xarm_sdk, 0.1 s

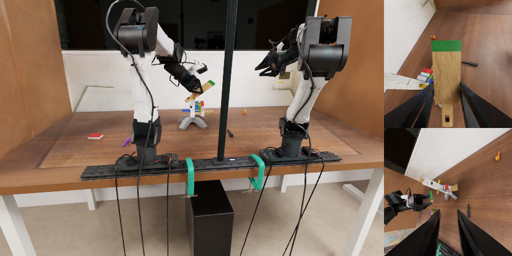R 266 -222 297, 69 55 -47, 9 -71 -70, 31. L 330 31 210, 33 -70 -63, -94 -27 -19, 43. Camera -597 174 378, 93 -11 -36, -12 -99 0
right.set_servo_cartesian([265.5, -222.5, 297.0, -123.8, -33.0, -31.6])
right.set_gripper_position(267)
left.set_servo_cartesian([329.9, 31.4, 209.6, -162.9, -48.5, -86.9])
left.set_gripper_position(371)

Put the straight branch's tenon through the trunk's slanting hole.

right.set_servo_cartesian([265.5, -222.3, 297.1, -123.8, -33.0, -31.6])
right.set_gripper_position(270)
left.set_servo_cartesian([330.3, -7.7, 237.8, -154.9, -50.3, -102.3])
left.set_gripper_position(273)
